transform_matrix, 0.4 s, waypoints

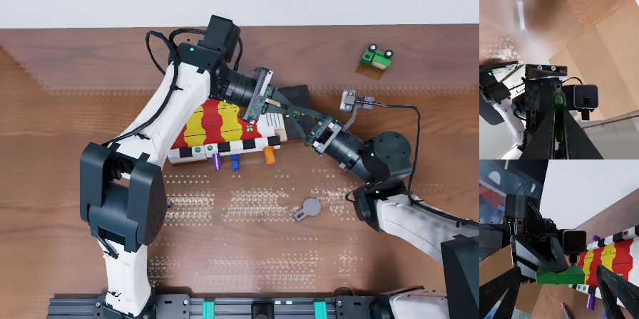R 368 -65 217, 65 76 3, 40 -31 -86, 74. L 374 -55 221, -21 -92 -34, 80 -36 49, 9. Camera 54 30 794, 35 2 -93, 0 -100 -2
right matrix: 0.646 0.400 0.650 0.368 -0.570 -0.314 0.760 -0.065 0.508 -0.861 0.025 0.217; gripper: 0.074
left matrix: 0.566 0.798 -0.208 0.374 0.168 -0.358 -0.919 -0.055 -0.807 0.486 -0.336 0.221; gripper: 0.009

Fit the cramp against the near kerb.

right matrix: 0.648 0.397 0.650 0.367 -0.570 -0.313 0.760 -0.065 0.505 -0.863 0.024 0.216; gripper: 0.000
left matrix: 0.566 0.799 -0.203 0.375 0.170 -0.354 -0.920 -0.054 -0.807 0.486 -0.336 0.221; gripper: 0.000
